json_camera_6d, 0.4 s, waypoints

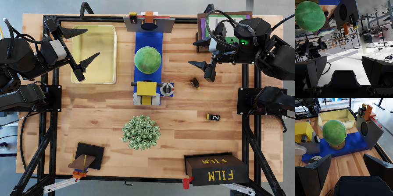R 163 -157 558, -78 -19 60, 26 -96 4, 62. L -173 -167 486, 83 -48 28, -43 -88 -21, 68. Camera 737, -2 -3 -100
{"right": {"position": [0.163, -0.157, 0.558], "rotation": [-0.570, -0.192, -0.799, 0.264, -0.964, 0.043], "gripper": 0.062}, "left": {"position": [-0.173, -0.167, 0.486], "rotation": [-0.348, -0.052, 0.936, -0.430, -0.878, -0.208], "gripper": 0.068}}

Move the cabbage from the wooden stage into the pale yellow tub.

{"right": {"position": [0.116, -0.150, 0.578], "rotation": [-0.678, -0.067, -0.732, 0.062, -0.998, 0.034], "gripper": 0.056}, "left": {"position": [-0.136, -0.165, 0.519], "rotation": [-0.555, -0.027, 0.831, -0.230, -0.956, -0.185], "gripper": 0.062}}
